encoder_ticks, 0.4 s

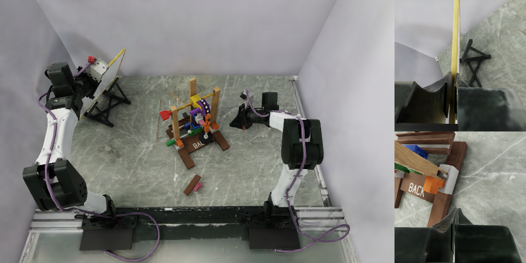R joints -1 109 61 -6 -52 -18, 400 -185 65, 38 78 -50, 68 -60 -42, 0. L joints 12 84 75 -16 23 43, 449 360 287, 91 -20 -37, -37 -78 -50, 6. Camera -180 -11 963, 51 -2 -86, -1 -100 1
2040,3285,2743,1976,1461,1849,0,2183,2999,2897,1871,2306,2533,6

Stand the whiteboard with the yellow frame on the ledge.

2040,3285,2743,1976,1461,1849,0,2175,2946,3043,1757,2307,2525,0
